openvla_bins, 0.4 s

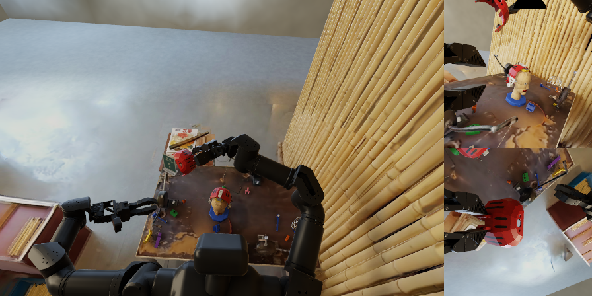R -129 43 1054, -58 23 78, -43 -90 -5, 29. L -344 289 1083, 85 -10 52, -17 88 44, 35. Camera 1261, 2 -66 -75

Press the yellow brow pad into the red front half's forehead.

128 128 128 128 128 128 0 106 157 143 148 126 159 84
